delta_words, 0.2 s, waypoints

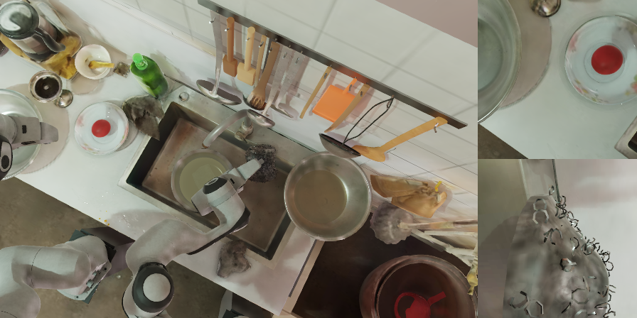R 82 1411 194, 78 24 57, 21 -97 12, 12. L -594 1107 210, 0 100 0, 99 0 14, 77. Camera 1629, 0 99 15, 100 0 0

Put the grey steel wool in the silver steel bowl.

R left 25 up 9 near 24 tipnear 2 cw 7 tipleft 6 close 12 L right 0 open 1
